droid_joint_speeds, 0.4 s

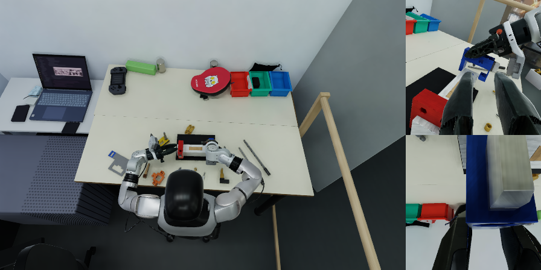R joints -56 -48 54 -15 -65 -25 74, 355 -87 119, 70 1 -71, -1 100 0, 24. L joints -16 42 -6 -1 -53 25 -60, 296 84 161, 35 -94 5, -89 -31 33, 18. Camera -155 -40 1126, 48 0 -88, 3 -100 2

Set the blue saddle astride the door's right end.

[0.06, 0.03, 0.04, 0.03, -0.11, 0.04, -0.07, 1.00, 0.00, 0.00, 0.00, 0.00, 0.00, 0.00, 0.00, 0.78]
